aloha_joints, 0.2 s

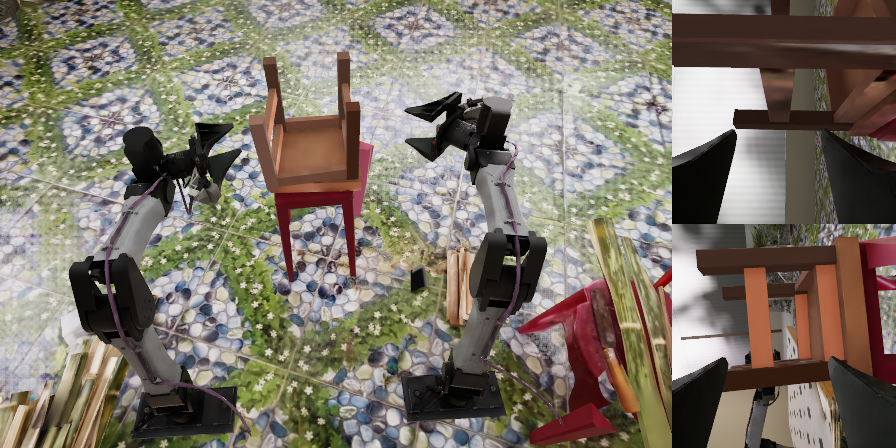R joints -10 111 103 -5 -50 77, 534 -249 609, 75 65 -15, -8 -13 -99, 87. L joints 2 107 90 15 77 91, 500 170 618, 26 -97 0, -2 0 -100, 73. Camera -153 -43 1234, 56 -2 -83, -5 -100 -2
[0.032, 1.864, 1.567, 0.270, 1.341, 1.581, 0.84, -0.174, 1.935, 1.789, -0.085, -0.880, 1.343, 0.99]

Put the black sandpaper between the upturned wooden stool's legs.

[0.083, 1.746, 1.402, 0.322, 1.306, 1.572, 0.85, -0.254, 1.872, 1.630, -0.240, -0.916, 0.861, 1.00]
